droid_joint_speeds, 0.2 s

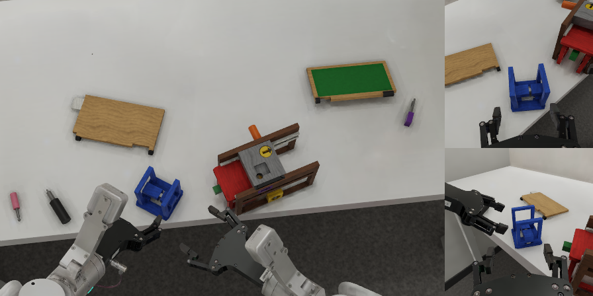R joints 23 21 -68 -75 34 -13 -4, 462 90 72, 67 73 -17, 74 -68 -1, 70. L joints -29 55 62 -87 -55 8 -4, 509 196 67, 68 -47 -56, -58 -81 -2, 70. Camera 193 89 1060, 38 -5 -92, -12 -99 0

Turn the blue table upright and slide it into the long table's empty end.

[0.00, 0.00, 0.00, -0.01, 0.00, 0.00, -0.01, 0.00, 0.03, -0.19, 0.01, 0.24, 0.06, -0.22, -0.03, 0.00]
